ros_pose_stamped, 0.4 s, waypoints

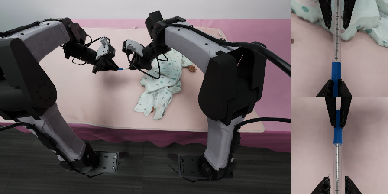R 397 86 135, -7 72 -69, 100 7 -2, 16. L 391 161 131, 5 -74 -67, -100 -8 1, 7. Camera 56 6 561, 41 3 -91, 4 -100 -1
right_pose: {position: {x: 0.3966, y: 0.0856, z: 0.1347}, orientation: {x: -0.629, y: -0.672, z: -0.260, w: 0.293}}
right_gripper: {position: 0.0156}
left_pose: {position: {x: 0.3909, y: 0.1611, z: 0.1313}, orientation: {x: 0.672, y: -0.619, z: 0.294, w: 0.281}}
left_gripper: {position: 0.0069}

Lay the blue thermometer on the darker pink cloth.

right_pose: {position: {x: 0.3966, y: 0.0864, z: 0.1311}, orientation: {x: -0.630, y: -0.673, z: -0.259, w: 0.290}}
right_gripper: {position: 0.0000}
left_pose: {position: {x: 0.3908, y: 0.1612, z: 0.1312}, orientation: {x: 0.672, y: -0.619, z: 0.294, w: 0.281}}
left_gripper: {position: 0.0000}
